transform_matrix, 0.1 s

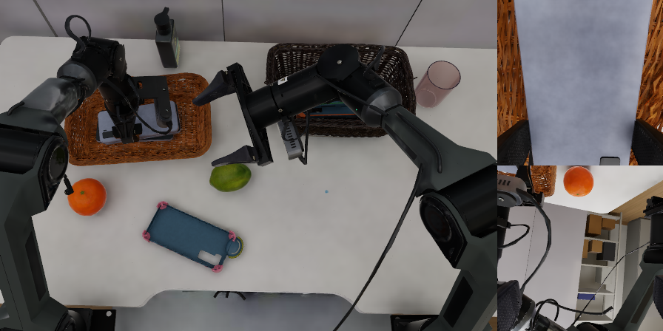R 303 59 254, -23 86 -45, -94 -32 -13, 99. L 413 243 57, -3 2 -100, -97 -23 3, 75. Camera 3 1 907, 35 0 -94, 2 -100 1
right matrix: 0.255 -0.940 -0.227 0.303 -0.394 -0.315 0.863 0.059 -0.883 -0.130 -0.450 0.254; gripper: 0.099
left matrix: 0.227 -0.973 -0.031 0.413 -0.974 -0.228 0.015 0.243 -0.022 0.027 -0.999 0.057; gripper: 0.075

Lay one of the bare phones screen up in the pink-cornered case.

right matrix: 0.255 -0.940 -0.227 0.303 -0.394 -0.315 0.864 0.059 -0.883 -0.131 -0.450 0.254
left matrix: 0.251 -0.968 0.003 0.414 -0.968 -0.251 0.004 0.242 -0.003 -0.004 -1.000 0.097; gripper: 0.034
